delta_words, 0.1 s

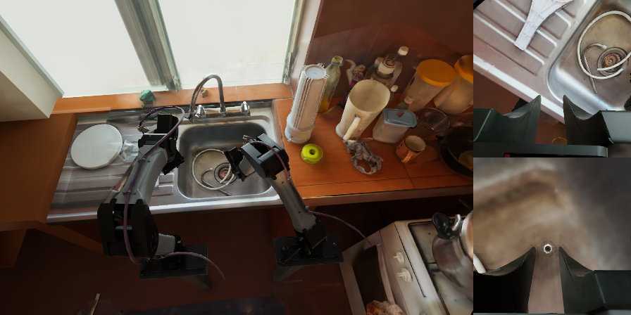R 34 1066 616, 27 60 76, 94 -1 -33, 31. L -251 782 434, -29 89 35, 78 1 63, 30. Camera 1085, -2 86 52, 100 2 0

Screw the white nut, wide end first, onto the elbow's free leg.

R up 2 away 2 tipaway 0 close 1 L right 0 tipaway 0 open 1
